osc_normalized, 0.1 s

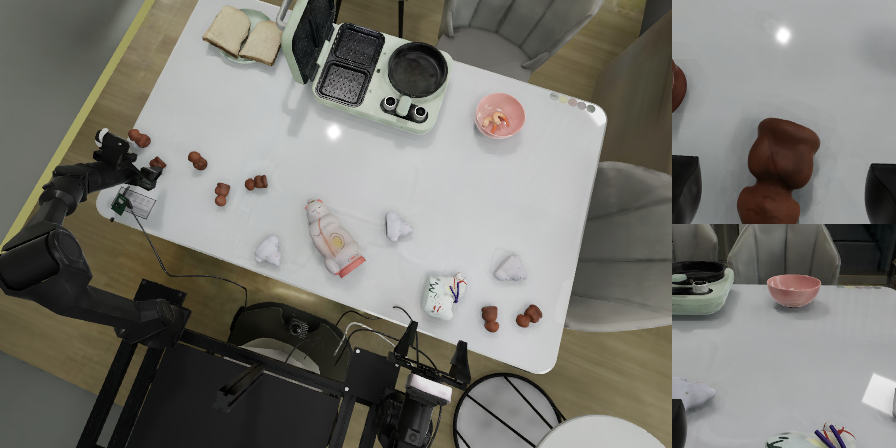R 183 -290 183, 99 -1 -11, 0 -100 4, 84. L 333 503 68, 57 -2 -82, -13 -99 -6, 61. Camera 177 -74 944, 20 7 -98, 34 -94 0

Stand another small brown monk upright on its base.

[0.000, 0.000, 0.000, 0.000, 0.000, 0.000, -1.00, -0.010, 0.018, -0.005, -0.002, 0.001, -0.028, -0.49]
